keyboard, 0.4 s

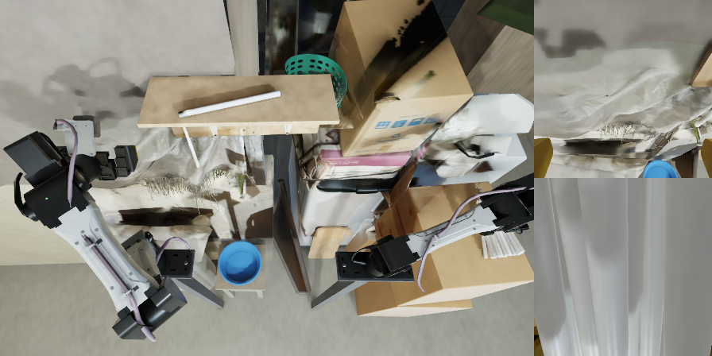R 792 1028 330, 22 98 -2, 97 -22 8, 70. L -369 584 375, 0 57 82, 100 -1 1, 94. Camera 1461, 0 89 46, 100 1 0

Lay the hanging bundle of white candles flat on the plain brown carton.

R> a1 f2 w1 x2
